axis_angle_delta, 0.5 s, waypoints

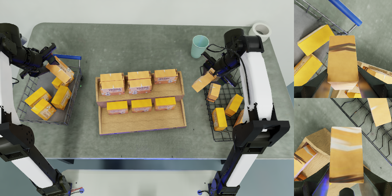R 406 -259 207, 14 23 -96, -67 -70 -26, 33. L 426 339 238, 37 -29 -88, 45 -77 44, 33. Camera -10 1 883, 43 -2 -90, 0 -100 3

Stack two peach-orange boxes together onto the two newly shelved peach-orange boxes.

right position: -3.0 11.6 1.6; rotation: 0.63 0.60 -0.49 29.5; gripper: 1.9
left position: -2.6 -7.9 0.5; rotation: -0.44 0.62 0.65 35.5; gripper: 1.9
